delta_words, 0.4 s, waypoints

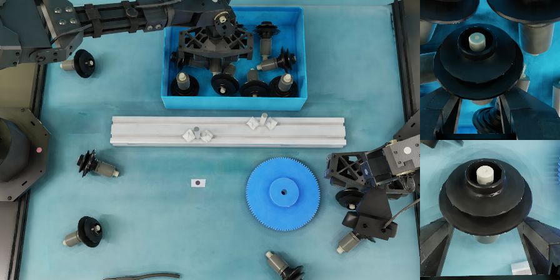R 279 780 130, 0 100 -1, -97 0 25, 56. L -4 768 394, -1 100 0, 100 1 -4, 24. Camera 801, -2 96 27, 100 2 0

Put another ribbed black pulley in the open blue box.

R right 1 tipaway 0 close 56 L left 1 tipaway 0 open 15
